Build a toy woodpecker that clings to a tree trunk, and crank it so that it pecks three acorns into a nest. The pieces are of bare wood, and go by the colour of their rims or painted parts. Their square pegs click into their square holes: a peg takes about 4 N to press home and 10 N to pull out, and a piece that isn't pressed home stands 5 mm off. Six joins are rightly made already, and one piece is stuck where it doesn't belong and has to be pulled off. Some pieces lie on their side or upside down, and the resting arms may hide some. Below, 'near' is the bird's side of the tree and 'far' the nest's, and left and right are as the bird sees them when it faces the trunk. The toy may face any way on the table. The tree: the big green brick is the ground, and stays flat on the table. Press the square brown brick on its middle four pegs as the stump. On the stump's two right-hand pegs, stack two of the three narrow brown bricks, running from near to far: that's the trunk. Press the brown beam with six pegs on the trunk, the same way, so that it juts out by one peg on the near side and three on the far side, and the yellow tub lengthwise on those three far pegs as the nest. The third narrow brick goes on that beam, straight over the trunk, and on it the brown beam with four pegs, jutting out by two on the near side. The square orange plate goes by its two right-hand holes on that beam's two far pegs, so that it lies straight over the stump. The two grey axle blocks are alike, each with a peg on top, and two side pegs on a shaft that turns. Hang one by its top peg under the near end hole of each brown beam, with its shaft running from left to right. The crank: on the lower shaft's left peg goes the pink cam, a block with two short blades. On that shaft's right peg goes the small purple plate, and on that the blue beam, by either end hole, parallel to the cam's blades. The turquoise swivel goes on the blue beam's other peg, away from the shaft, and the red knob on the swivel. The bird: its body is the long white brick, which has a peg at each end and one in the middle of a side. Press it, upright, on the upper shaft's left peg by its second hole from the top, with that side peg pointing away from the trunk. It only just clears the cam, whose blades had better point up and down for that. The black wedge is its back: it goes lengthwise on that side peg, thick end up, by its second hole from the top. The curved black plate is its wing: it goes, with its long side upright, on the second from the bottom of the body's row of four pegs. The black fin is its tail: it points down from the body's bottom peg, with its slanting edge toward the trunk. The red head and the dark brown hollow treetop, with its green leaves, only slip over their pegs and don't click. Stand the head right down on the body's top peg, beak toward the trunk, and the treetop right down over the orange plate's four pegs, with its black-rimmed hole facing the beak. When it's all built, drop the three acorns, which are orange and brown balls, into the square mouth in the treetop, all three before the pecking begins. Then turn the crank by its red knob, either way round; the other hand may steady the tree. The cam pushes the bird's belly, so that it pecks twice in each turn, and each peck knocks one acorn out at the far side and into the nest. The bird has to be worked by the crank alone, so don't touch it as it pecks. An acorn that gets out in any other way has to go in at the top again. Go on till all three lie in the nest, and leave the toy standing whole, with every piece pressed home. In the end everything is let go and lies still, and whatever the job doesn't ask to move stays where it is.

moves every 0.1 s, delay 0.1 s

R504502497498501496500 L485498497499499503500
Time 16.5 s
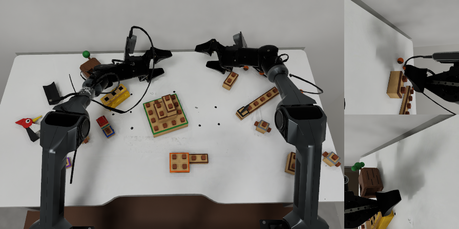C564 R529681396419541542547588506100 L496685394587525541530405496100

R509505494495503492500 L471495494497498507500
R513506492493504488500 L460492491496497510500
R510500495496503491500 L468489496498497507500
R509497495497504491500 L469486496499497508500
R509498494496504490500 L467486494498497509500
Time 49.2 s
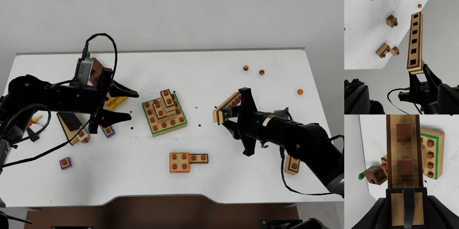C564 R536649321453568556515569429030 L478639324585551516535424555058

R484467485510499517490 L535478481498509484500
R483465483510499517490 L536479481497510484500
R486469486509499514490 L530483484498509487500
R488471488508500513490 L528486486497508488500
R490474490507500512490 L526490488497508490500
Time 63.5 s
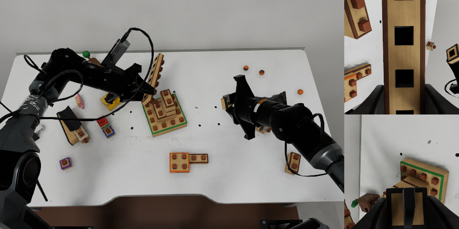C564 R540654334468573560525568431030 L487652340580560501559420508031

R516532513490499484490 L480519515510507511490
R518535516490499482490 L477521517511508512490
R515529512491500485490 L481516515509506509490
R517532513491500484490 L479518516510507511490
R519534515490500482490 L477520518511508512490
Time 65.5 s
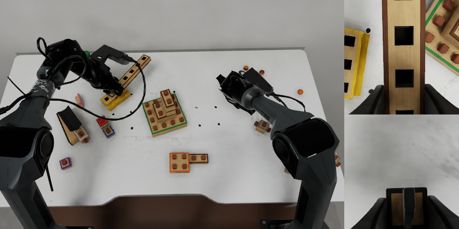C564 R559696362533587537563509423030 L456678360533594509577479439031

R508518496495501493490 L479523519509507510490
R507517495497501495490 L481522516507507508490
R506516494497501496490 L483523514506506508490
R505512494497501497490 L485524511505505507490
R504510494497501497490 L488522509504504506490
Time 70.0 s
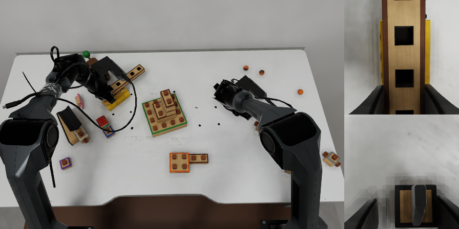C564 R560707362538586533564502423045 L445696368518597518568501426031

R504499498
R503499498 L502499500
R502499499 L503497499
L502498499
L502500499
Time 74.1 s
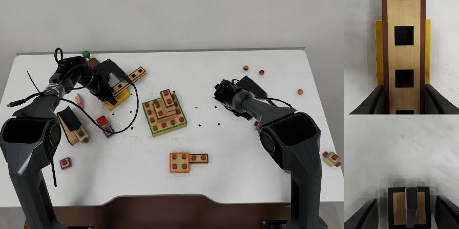C564 R561707361540586532563500422045 L446699367518597516568500426032

L493561473484502504490
L493557473485502505490
L493556472485502505490
L493556472486502505490
L493556472487502504490
L493556472487502503490
L493555473487502503490
L493555474486502504490
L495535482491501503490
L497515490496501501490
L499500495499500500490
L501485502502500499490
L500489501
L500493500
L500493499
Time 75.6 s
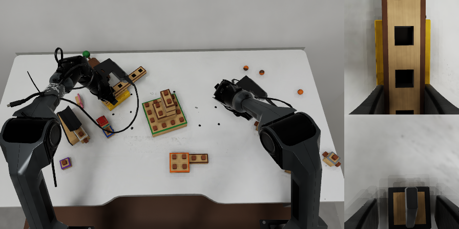C564 R561707361540586532563500422045 L446699368518597516568500426031

L499493499
L499493499
L499493499
L499493499
L499494499
L499496499
L499499499
hold
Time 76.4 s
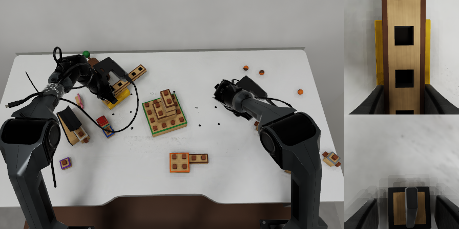C564 R561707361540586532563500422045 L446697368518597517568500426031

hold
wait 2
L501485498502500501490
L503470497505501502490
L502468497505501502490
R496490497 L510467488510503505490
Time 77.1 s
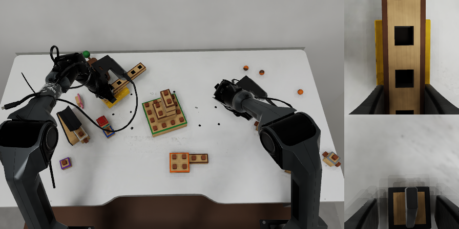C564 R561707361540586532563500422045 L446692367518596520567503426031

R491481493 L517469477514505507490
R487469487500499502500 L521472473517507507490
R485460483500499505500 L522474477519508506490
R487463483500499506500 L517480484517506505490
R490467476498498508500 L515484487515506504490
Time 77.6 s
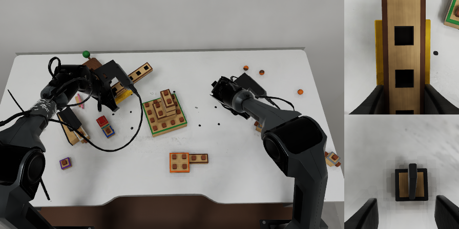C564 R556698358537587533563503422045 L452680357514593535560521422031

R492469471497497510500 L514486487515506503490
R492468467497496512500 L515485486515507502490
R494476476498497510500 L512488492512505501490
R493477476499496511500 L513488492513505500490
R492475473499495513500 L514487490514506500490
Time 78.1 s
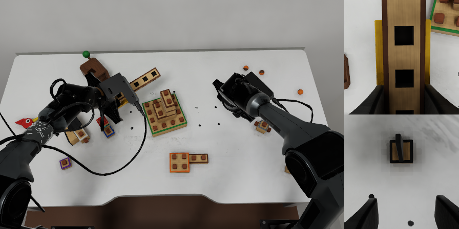C564 R552686349524592532564510424045 L457674351514586548552535422031

R492472471499495515500 L516486487515508500490
R491469472499495517506 L518484486516509499490
R490469471500495518506 L519483485518510499490
R491473474500495516500 L518484487516509498490
R490473473500495517500 L519484486517509497490
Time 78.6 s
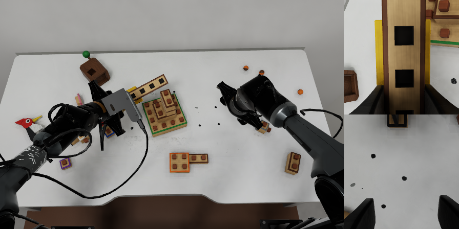C564 R549674337503595531565522427050 L463670343520577561543549424031

R490471472500494518500 L520483484517510496490
R492475475500495516500 L518484486515509496490
R491475472500495517500 L519483485515511496490
R491474470499494518500 L521482483516511494490
R493478474499495515500 L520484485514510494490
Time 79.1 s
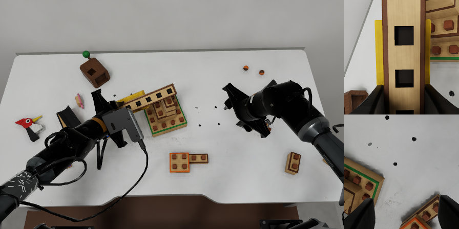C564 R545663328479593531563537431050 L468665336530564571536561430031

R491476473500494516507 L521483484515511494490
R490474470501494517507 L522482482516513494490
R492477474501495515500 L520483484514512494490
R490475473501495516500 L521482481514513493490
R490474471501494517500 L523481478513513491490
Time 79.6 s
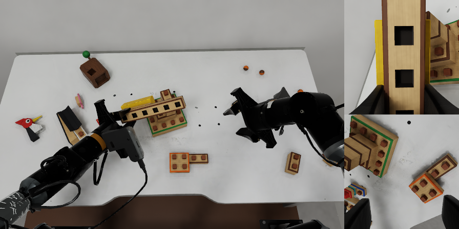C564 R542652318457585529557551436056 L474660329544549575530571436031

R491477474501495515500 L521483480511512492490
R490475472502494516500 L522481479511512491490
R489473471502494517500 L524481477512514490490
R489476473502495516500 L522482478510513490490
R488475472503495516500 L523481476510514490490
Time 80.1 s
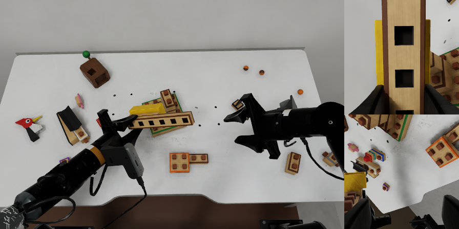C564 R538642308438573527549564440056 L481655320558534574528577443031

R487473470504495517500 L523480474510514489490
R488475473505496515500 L522482475509514490490
R486473472506496516500 L522481475508514490490
R485473471507496516500 L522480474508515490490
R488480477505497512500 L519484478505512492490
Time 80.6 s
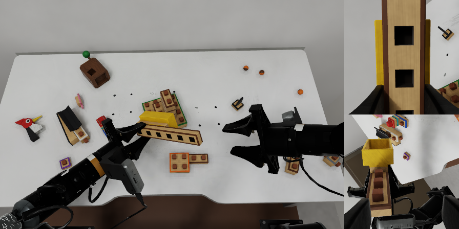C564 R533631298422557527537576447056 L487649312572520567527581448031

R488482479504496511500 L517485479504511492490
R488484481502496510500 L515487481504510493490
R489486483502496508500 L513489483503509493490
R487489485499494507500 L513489484503509494490
R486493487497493506500 L512490485502508494490
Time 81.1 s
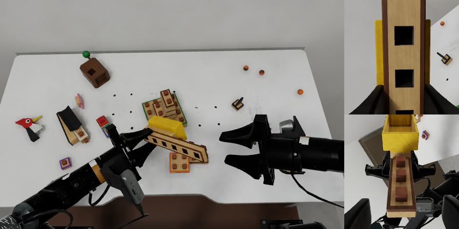C564 R529624291415545526529583452056 L492645306580511560526582450031

R487495489496494506500 L511491486502508494490
R489496492497495505500 L509492488501507495490
R491499496497496503500 L508494490500506496490
R491502499496497502500 L506497493499504497490
R491503501496497501500 L505497495500503497490
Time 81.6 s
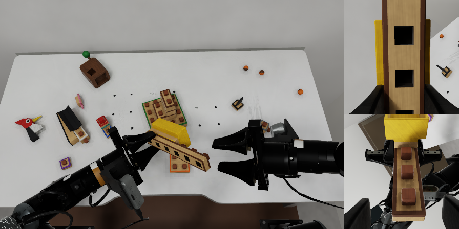C564 R525622286411541518529583453056 L494643303583507555526583450031

R490503502496497501500 L505497495500503497490
R491502503497498501500 L505497495500503497490
R494499504 L504498496499502498490
R497498505 L502500498
R499497505
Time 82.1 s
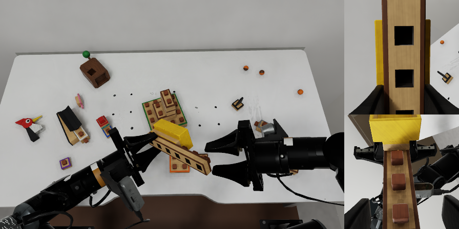C564 R522624285410543511532581450056 L495641302584505553527583450031

R499497505
R499497505
R499497505
R499498505
R499498503
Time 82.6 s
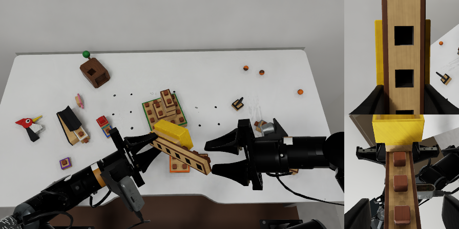C564 R522624286410542512531581450056 L495641302585505553527582449031

hold
hold
hold
hold
R493503502500501501500
R486506503
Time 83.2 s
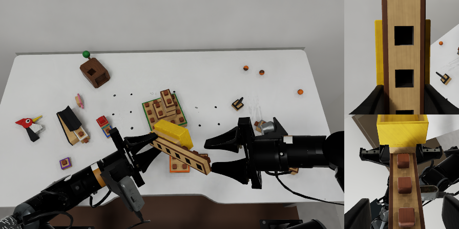C564 R521624287410541513530581450056 L495641302585505553527582449031

R487506503
R488509503
R489510502
R489511501
R493509501
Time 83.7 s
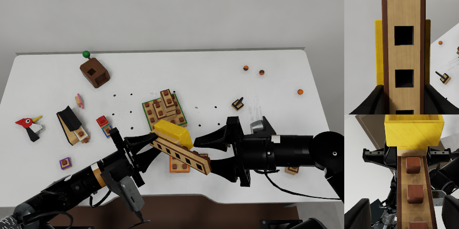C564 R516624288409540514529583451057 L495642302585505553527582449031

R494509500
R494509500
R493509500
R493509500
R494509500
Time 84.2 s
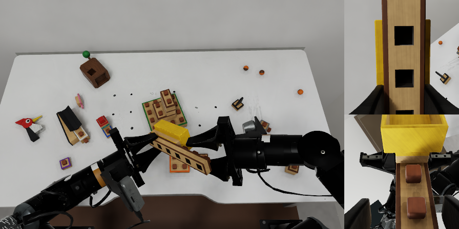C564 R512626289409540514529582451057 L495642302585505553527582449031

R496507499498501499460
R498507499498500499460
R500506499498500499460
R500503500499501500470 L501501499
R500503500498501500470
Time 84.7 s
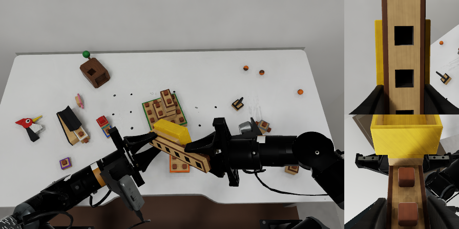C564 R511627289410541514530582450031 L495641302584505554528581449031

R500503500498501500470
R500503500
R500503500
R500503500
R500503500
R500502499
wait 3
L501499499502501500516
L501499499501501500516
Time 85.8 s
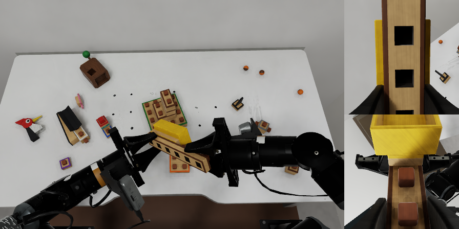C564 R511628289410541514529581450031 L495642302584505554528581448032

L501499499501501500513
hold
R501498500
hold
R509505507505504499490 L486499494
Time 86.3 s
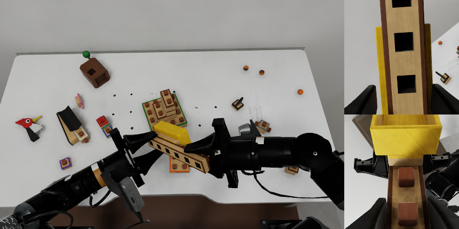C564 R511629289410541514529580447031 L495642302585505553526583450045

R517512514507510498490 L474499486
R521514517508512498490 L469500482498499500500
R526517521510515496490 L486511487498503504500
R529518523512517495490 L504522495496506508500
R523513518510514496490 L508520499497505507500
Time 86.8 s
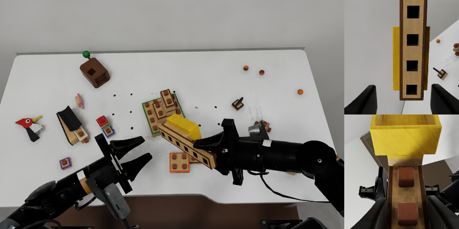C564 R517634294414543528525583450031 L488642298585507552525582448045

R521512516510512496490 L517520507498506507500
R521511516510511495490 L525519512500509508500
R523513517511512494490 L533519516501511509500
R518508513508509496490 L524514512501508507500
R518508513508509495490 L525514511503509506500
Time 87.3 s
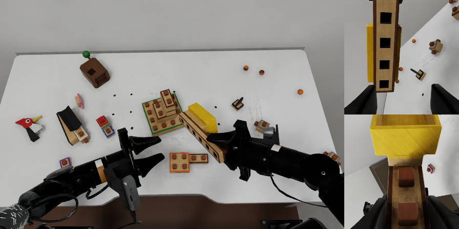C564 R525641300423544546522587456031 L497651302589518541510581443045

R520509514509510494490 L528517513505510506500
R523511517510511493490 L534520516506512507500
R519509514509509494490 L525515511506509505500
R519508514509508493490 L526514511507509504500
R520508514509509492490 L529515512508510504500
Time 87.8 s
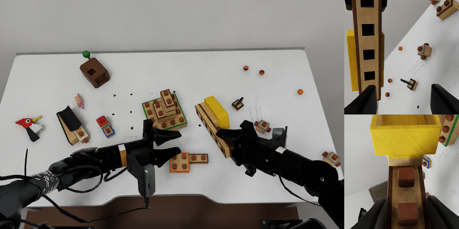C564 R532646306432544559524589461031 L509658307592524530496584446045

R523510517509511491490 L534518515509511504500
R519507513507508493490 L525513511508508503500
R521509514508508490490 L525514511508508502500
R523512516508509488490 L528515512510509502500
R523512517508509488490 L527514512509509501500
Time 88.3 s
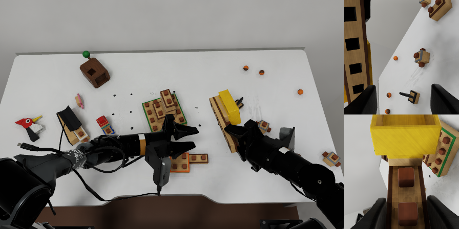C564 R539650311444545570529589465031 L520665313594525521486588455045

R527516520508510484490 L527514511510508501500
R530519522508511481490 L528514511510508500500
R533522524507512479490 L527514511510508500500
R534522524507511477490 L524513510509507500500
R533521524506510476490 L520510508507505500500
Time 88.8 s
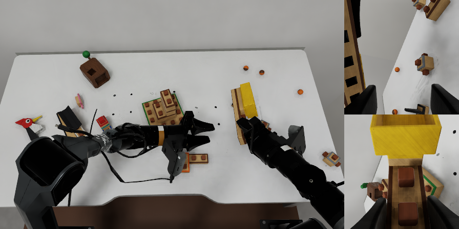C564 R550657319466547581542585468031 L531672318596524513481592467045

R532520524505509475490 L518508506506505499500
R532520523504508474490 L511504503504503499500
R532519522503508474490 L505501501503502500500
R531519522502508475490
R530518522501508475490
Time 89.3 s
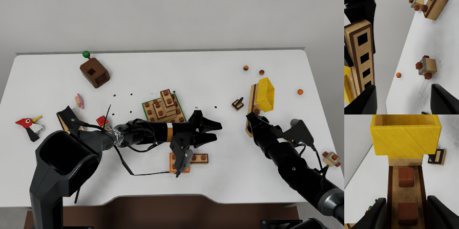C564 R562668328492552585563568464031 L537675321597523510480594472045

R529517522501507475490
R529514523501506474490
R528513524500506475490
R528512525500505474490
R528514525499505474490
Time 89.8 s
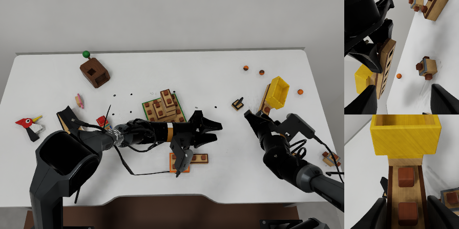C564 R572678335518554582579542455031 L537675320597523509480594473045

R529515525499506475490
R527515523498505477490
R523513521499504480490
R518508516499502484490
R513507513500501487490
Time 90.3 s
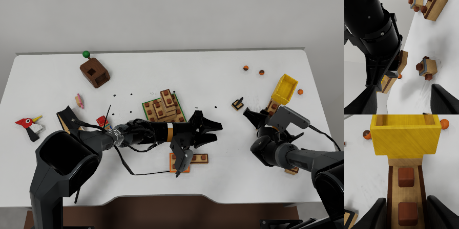C564 R582688342539551577584514448031 L537675320597523509480594473045

R510506511500500488490
R507505511500500490490
R506502510501499491490
R504500508502499494490
R503500507502499496490
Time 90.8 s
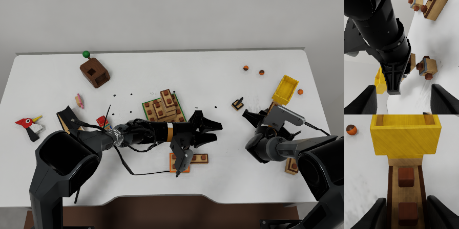C564 R585693344546549574585501447031 L537675320597523509480594474045

R502501507503499497490
R501501507503499498490
R501500507504500498490
R501496506504500499490
R501494506504500499490
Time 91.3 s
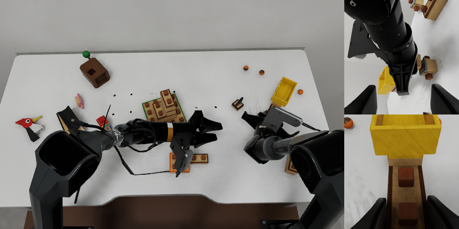C564 R585696345547549574585499447031 L537675320597523509480594474045

R500494506503499499490
R500494506503499499490
R500494506503499499490
R500494506503499499490
R500495505
R501496503
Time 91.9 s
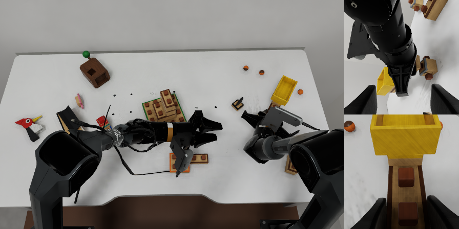C564 R585695345546547575585499448031 L537675320597523509480594474045

R501498501
hold
hold
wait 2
R499500501501499500490
R499500502502497499490
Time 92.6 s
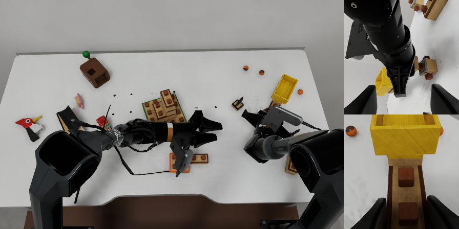C564 R585695346546546576585500448031 L537675320597523509480594474045

R499501501502497499490
R500503499
R501505496
R502505495
R502504495
